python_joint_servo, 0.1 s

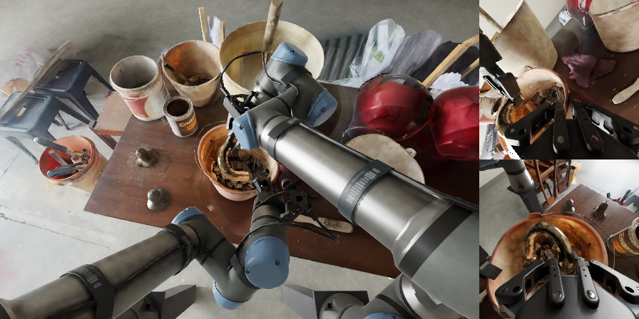R joints -57 -109 -98 -64 124 269, 490 21 182, -30 46 -84, 85 53 -1, 30. L joints -134 -100 -134 8 114 17, 371 -92 169, 73 -15 -67, -58 -65 -48, 14. Camera 151 1 790, 43 -1 -90, 0 -100 0
right.servo_j([-1.003, -1.903, -1.706, -1.109, 2.156, 4.703])
right.gripper.move(0.030)
left.servo_j([-2.338, -1.753, -2.341, 0.133, 1.982, 0.295])
left.gripper.move(0.014)

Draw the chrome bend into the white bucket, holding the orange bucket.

right.servo_j([-1.021, -1.908, -1.685, -1.147, 2.201, 4.660])
right.gripper.move(0.000)
left.gripper.move(0.000)
